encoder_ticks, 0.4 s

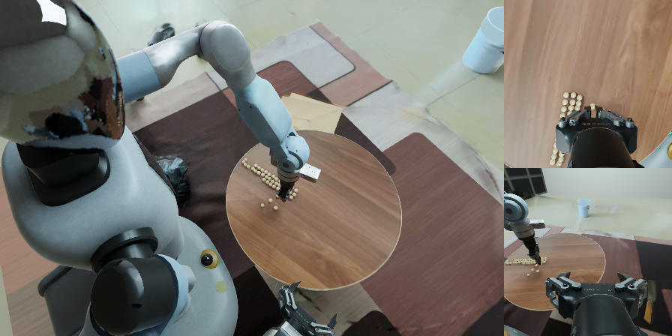R joints -110 77 71 136 18 -33 -38, 307 -323 266, 79 23 -57, 27 -96 -1, 104. L joints -34 -90 116 -74 -122 37 -6, 457 18 35, 1 0 -100, -82 -57 0, 10. Camera 83 -387 1152, 26 44 -86, 86 -51 0
797,2924,2857,3596,2258,1672,1614,104,1664,1030,3364,1210,661,2470,1978,10

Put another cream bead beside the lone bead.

797,2924,2857,3596,2258,1672,1614,104,1685,1022,3367,1233,667,2468,1981,4
